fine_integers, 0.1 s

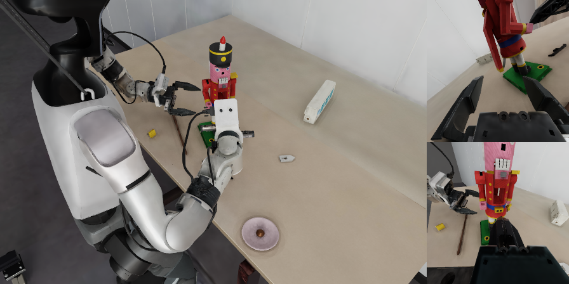R 308 -42 120, 53 83 -19, 85 -52 8, 0. L 309 112 75, 73 -69 -6, -63 -62 -47, 69. Camera -66 -547 624, 40 61 -69, 83 -56 0
30839,-4215,11990,-17676,-10650,-15309,0,30890,11216,7523,17558,-12700,20192,6946

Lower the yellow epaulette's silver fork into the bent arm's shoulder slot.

30665,-4151,11958,-17651,-10713,-15243,0,30890,11206,7539,17535,-12710,20191,7026
